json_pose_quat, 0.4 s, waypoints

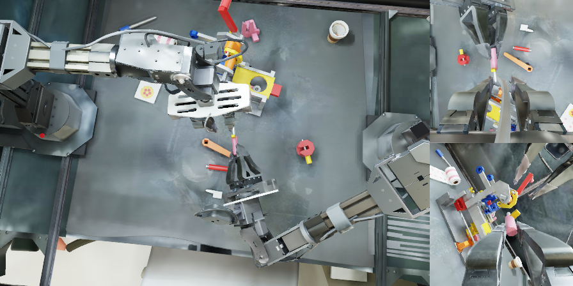R -73 -20 208, 93 36 0, 19 -47 86, 11. L -36 18 252, -14 -29 -95, -12 95 -28, 22. Camera -196 22 919, 19 1 -98, 9 -100 1
{"right": {"position": [-0.073, -0.020, 0.208], "rotation": [0.231, 0.538, 0.460, 0.667], "gripper": 0.011}, "left": {"position": [-0.036, 0.018, 0.252], "rotation": [0.079, 0.052, -0.985, 0.145], "gripper": 0.022}}

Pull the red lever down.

{"right": {"position": [-0.064, -0.082, 0.221], "rotation": [0.206, 0.463, 0.516, 0.691], "gripper": 0.000}, "left": {"position": [0.002, 0.032, 0.259], "rotation": [0.103, 0.008, -0.967, 0.234], "gripper": 0.041}}
